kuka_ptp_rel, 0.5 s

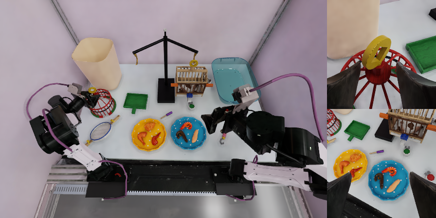R joints 71 43 70 -52 41 24, 155 -153 359, 84 45 -29, 42 -89 -15, 86. L joints 37 102 42 45 62 13, 400 422 142, 90 -43 -9, -43 -90 0, 52. Camera -123 9 849, 51 3 -86, 1 -100 -3

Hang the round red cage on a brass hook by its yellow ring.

L: PTP_REL {A1 -0.02, A2 -0.99, A3 0.25, A4 -1.61, A5 0.11, A6 -0.23}
L: GRIP(0.0)
